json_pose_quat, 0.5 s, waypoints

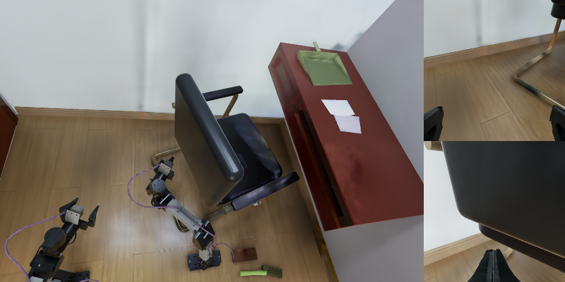R 466 -148 420, 83 -56 6, -56 -83 1, 0. L 283 227 374, 88 -42 -20, -43 -90 1, 89. Camera 6 -2 1460, 46 -30 -84, -15 -95 26
{"right": {"position": [0.466, -0.148, 0.420], "rotation": [0.217, 0.658, -0.197, 0.694], "gripper": 0.000}, "left": {"position": [0.283, 0.227, 0.374], "rotation": [0.144, 0.756, -0.166, 0.617], "gripper": 0.089}}

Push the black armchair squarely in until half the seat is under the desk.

{"right": {"position": [0.468, -0.147, 0.422], "rotation": [0.215, 0.659, -0.194, 0.694]}, "left": {"rotation": [0.143, 0.754, -0.166, 0.620], "gripper": 0.090}}
